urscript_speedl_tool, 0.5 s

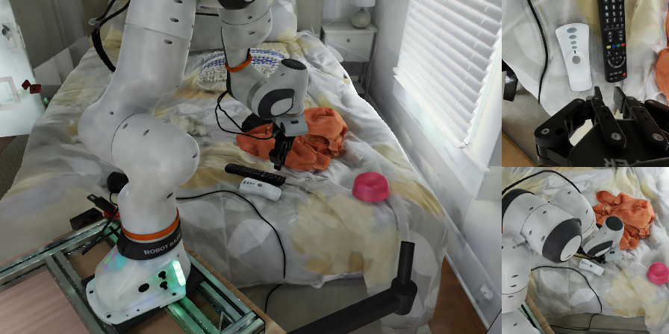R 91 706 1092, -6 99 14, 49 -9 86, 25. Camera 825, 0 55 84, 100 0 0

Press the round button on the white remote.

speedl(in_tool([0.044, -0.008, 0.038, -0.02, -0.03, -0.10]), a=5)
rq_move(182)
